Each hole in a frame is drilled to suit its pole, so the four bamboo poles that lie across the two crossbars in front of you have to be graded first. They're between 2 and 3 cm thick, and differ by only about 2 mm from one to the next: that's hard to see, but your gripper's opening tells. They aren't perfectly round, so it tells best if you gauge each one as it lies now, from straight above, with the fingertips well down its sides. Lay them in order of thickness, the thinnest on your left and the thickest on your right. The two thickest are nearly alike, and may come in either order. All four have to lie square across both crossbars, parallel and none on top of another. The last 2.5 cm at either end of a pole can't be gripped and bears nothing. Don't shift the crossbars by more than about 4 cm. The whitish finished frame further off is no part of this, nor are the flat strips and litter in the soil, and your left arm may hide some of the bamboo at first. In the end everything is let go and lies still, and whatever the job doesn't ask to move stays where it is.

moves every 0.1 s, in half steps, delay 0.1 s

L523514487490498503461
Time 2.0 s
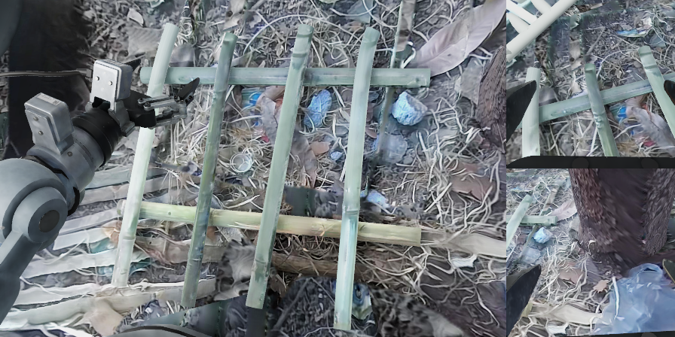C570 R548663264499557582600502500102e537571128 L423662332527558577595499468102e359609195

L549526475480494504461
L565520474480494502471
L562518477480494504490e531528534
L561522475478494505500e466516592
L563522474480498504500
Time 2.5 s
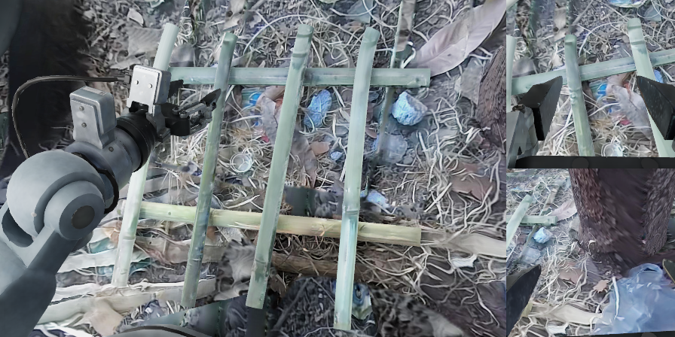C570 R548663264499557582600502500102e537571128 L435670324519574565597497476063e365613203

L559524475481500508500
L564528470477496507500e497514612
L560524477481498508500e515516596
L559524480481498506500
L559530473478494505500
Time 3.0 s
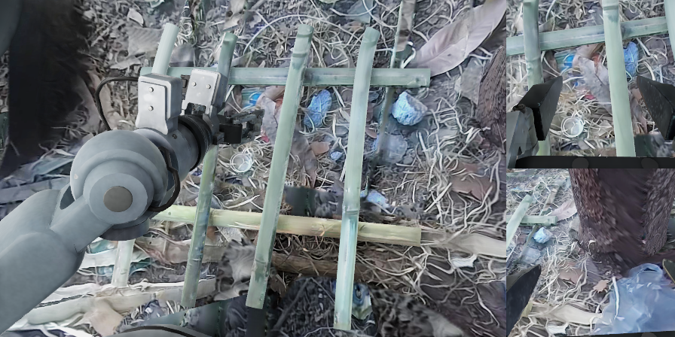C570 R548663264499557582600502500102e537571128 L449678317512586549598498480063e364617226

L557526476481494506500
L557528474479496506500e559514555
L559528473477496507500e565512553
L545522484483496505500
L549524481483494505500
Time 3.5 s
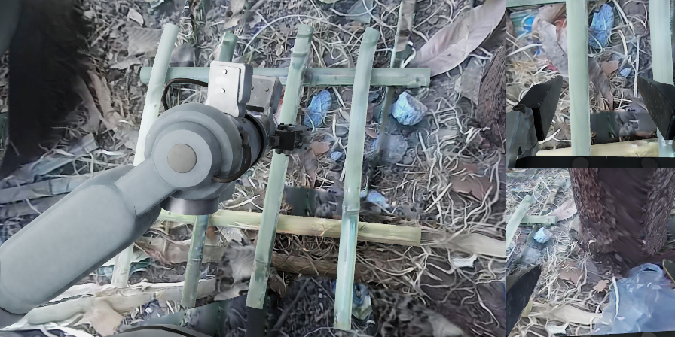C570 R548663264499557582600502500102e537571128 L462684311506594533599499485063e377621237

L551530474479492506500e563504541
L541520483484496503500e530496551
L531520492487498506500
L540524481483496507500
L535516483489496504500e529492541
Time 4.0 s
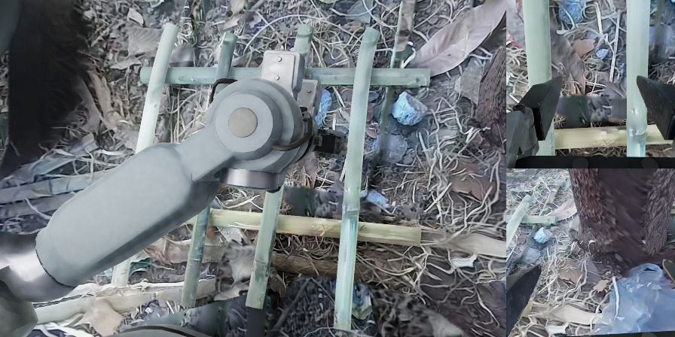C570 R548663264499557582600502500102e537571128 L475691304500599516599502489063e391622245

L522516489490496503500e512488551
L519516494489498505500
L526514490489498504500
L519510494494498502500e512488538
L509510495495498504500e500484546
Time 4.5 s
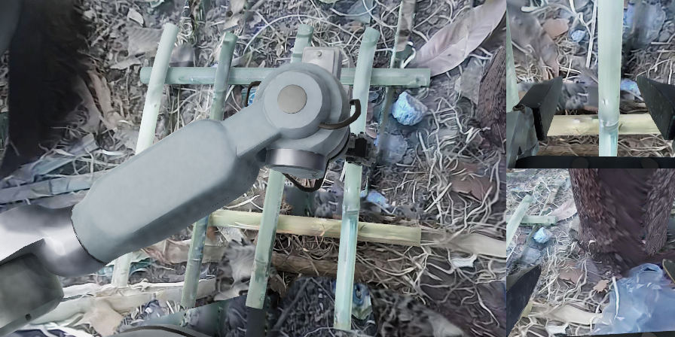C570 R548663264499557582600502500102e537571128 L482695300498600507600502493063e398620253

L506508500497500503500
L510506499497498503500
L513506494494498502500e507486537
L515506493494498502500e502480547
L506506505499500503500
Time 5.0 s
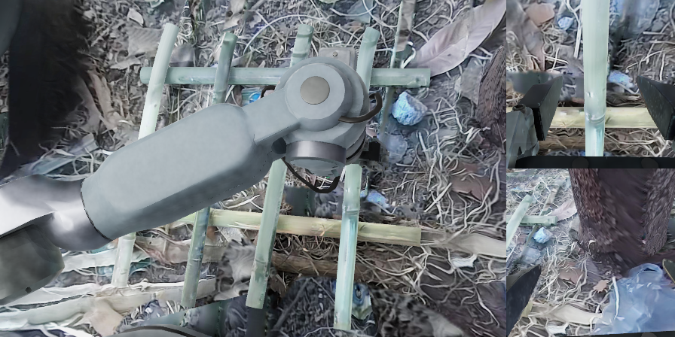C570 R548663264499557582600502500102e537571128 L484696299496600502600504494063e400617260

L506506500
L504504499e501490523
Le499490523
L496500508
hold
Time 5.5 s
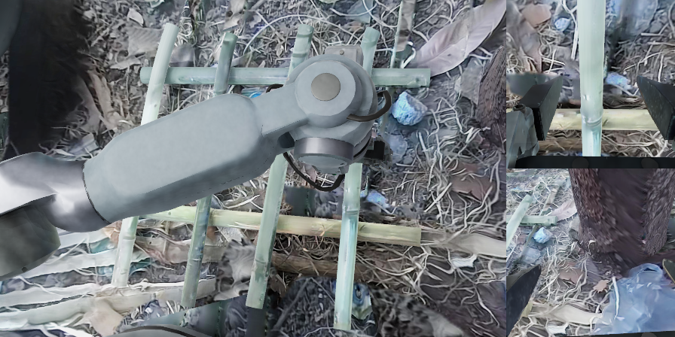C570 R548663264499557582600502500102e537571128 L485697299496600502600504493063e400615266

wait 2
L494520502
L492536500
L487540500e495488525
L491528497e494482535
L492520507
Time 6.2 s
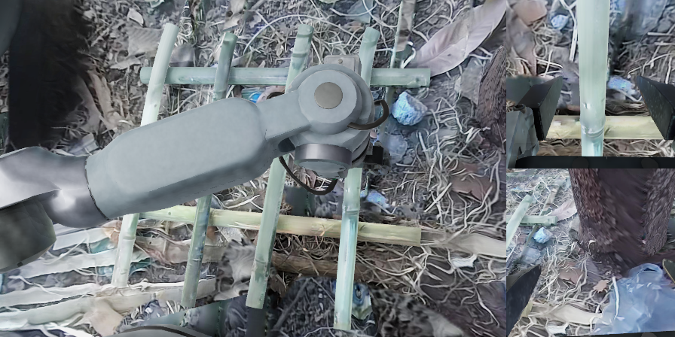C570 R548663264499557582600502500102e537571128 L485703298497600501600503494063e399614268

L499518504
L498518501e506486525
L501516497e504482532
L496514508
L495516504
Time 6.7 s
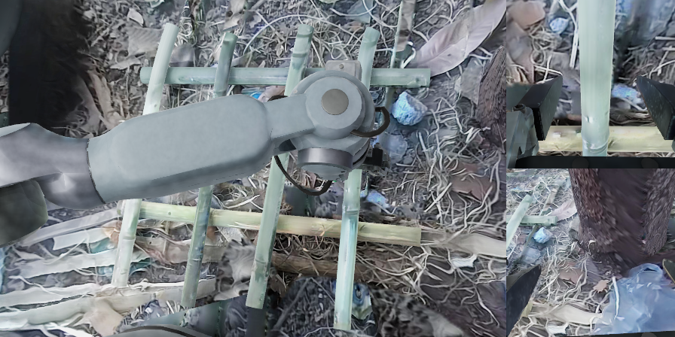C570 R548663264499557582600502500102e537571128 L484708299496600501600504494063e399610274

L498516501
L501508497e508488519
L503502497e506488519
L500500506
L499500503
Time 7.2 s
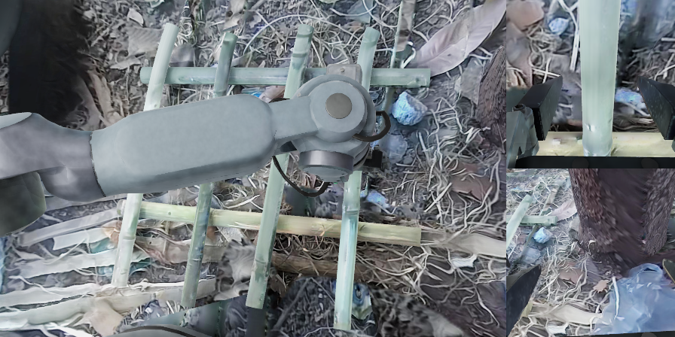C570 R548663264499557582600502500102e537571128 L484710299496600501600504494063e399609276

hold
hold
hold
L500500500498500501460
L500500500498500501460
L501500502500500500460
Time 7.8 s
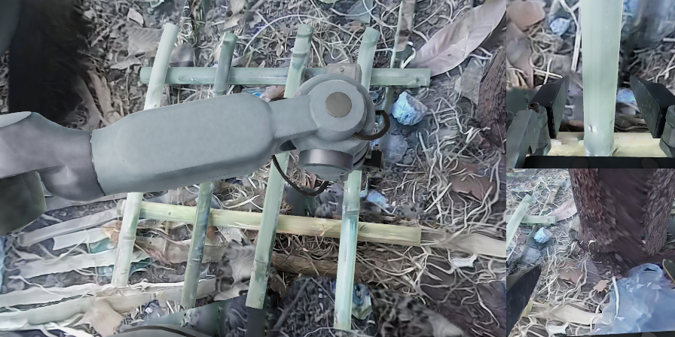C570 R548663264499557582600502500102e537571128 L484710299496600501600504494033e399609276

L502498499500500500467
L502498499500500500475
L502498499500500500475
L502498499500500500475
hold
L504500499
L504500499
hold
